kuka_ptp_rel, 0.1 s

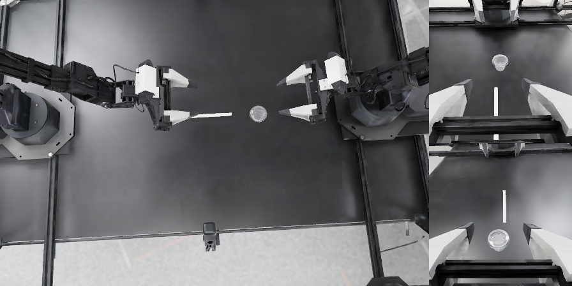R joints -1 -28 86 -2 -42 1, -3 -198 124, -1 96 -28, 100 1 -1, 66. L joints 0 1 52 0 -36 1, -1 28 140, 0 -95 -31, -100 1 -1, 66. Camera -313 -14 971, 24 -1 -97, -6 -100 -1

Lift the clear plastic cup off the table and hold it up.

R: PTP_REL {A1 0.21, A2 7.13, A3 0.00, A4 0.49, A5 -5.63, A6 -0.15}
L: PTP_REL {A1 0.04, A2 2.97, A3 -2.49, A4 -0.07, A5 0.69, A6 0.01}
